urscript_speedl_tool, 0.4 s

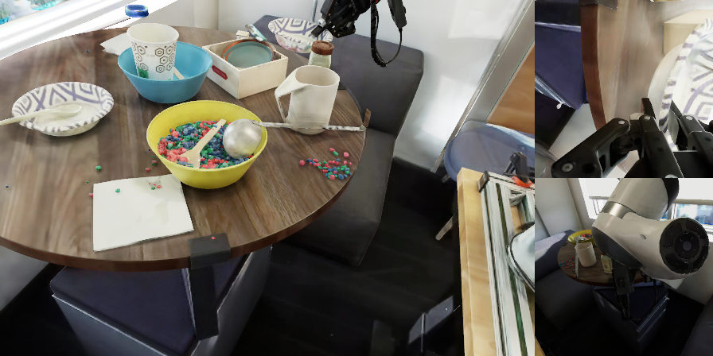R 156 310 867, -67 64 -38, -56 -77 -31, 14. Camera 382, 7 67 74, 100 -10 0

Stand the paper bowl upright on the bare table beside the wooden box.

speedl(in_tool([0.000, -0.030, 0.020, 0.00, -0.01, -0.01]), a=5)
rq_move(210)
